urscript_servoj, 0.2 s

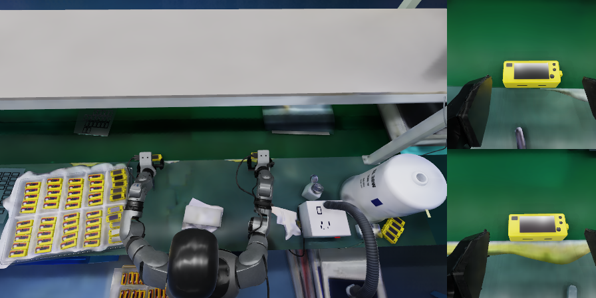R joints -47 -19 -16 24 3 50 14, 446 -229 45, 81 2 -58, 3 -100 -1, 79. L joints -49 50 -24 27 -59 38 13, 438 256 43, 81 4 -59, 4 -100 -1, 78. Camera 50 -46 1017, 41 -2 -91, -1 -100 2
servoj([-0.8255, -0.3265, -0.2841, 0.4243, 0.0495, 0.8792, 0.2436]) # right
rq_move(4) # right
servoj([-0.8590, 0.8768, -0.4128, 0.4707, -1.0279, 0.6692, 0.2209]) # left
rq_move(7) # left

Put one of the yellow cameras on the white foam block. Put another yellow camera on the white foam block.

servoj([-0.8860, -0.3344, -0.2836, 0.6182, 0.0365, 0.7481, 0.2485]) # right
rq_move(3) # right
servoj([-0.9219, 0.8226, -0.4548, 0.6405, -0.9580, 0.5984, 0.1367]) # left
rq_move(3) # left
